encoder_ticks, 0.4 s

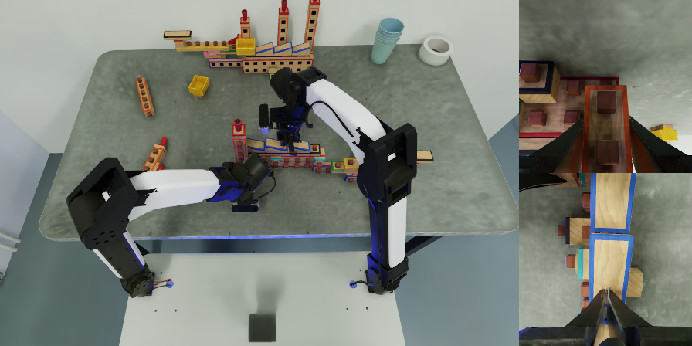R joints 31 117 107 -72 -8 -60, 359 -69 110, 1 17 -98, 100 1 1, 0. L joints -55 99 54 -14 -38 136, 312 47 64, 72 1 -69, -1 100 0, 31. Camera -125 -9 823, 48 1 -88, -1 -100 -1
2401,3381,3266,1228,1958,1369,0,1423,3171,2667,1894,1616,3600,31

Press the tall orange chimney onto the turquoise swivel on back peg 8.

2401,3378,3267,1226,1953,1363,0,1403,3156,2652,1880,1605,3569,54
